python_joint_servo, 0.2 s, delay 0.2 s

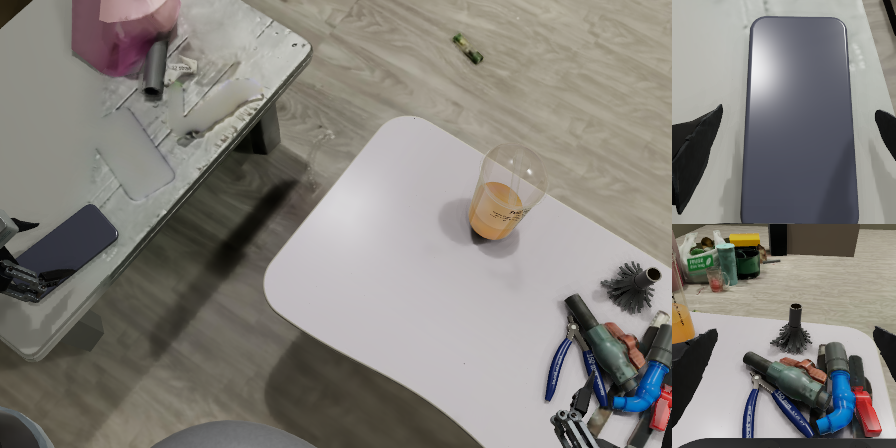R joints -97 73 30 130 13 -13 1, 424 -201 138, 96 16 -24, 16 -99 -1, 92. L joints 146 -51 -81 -109 -46 8 30, 171 525 27, 60 -12 -79, -20 -98 0, 92. Camera 134 11 930, 31 22 -93, 58 -82 0
right.servo_j([-1.686, 1.277, 0.527, 2.261, 0.230, -0.226, 0.013])
right.gripper.move(0.092)
left.servo_j([2.552, -0.889, -1.410, -1.900, -0.806, 0.138, 0.529])
left.gripper.move(0.092)

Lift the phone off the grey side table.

left.servo_j([2.510, -0.861, -1.350, -1.871, -0.794, 0.129, 0.499])
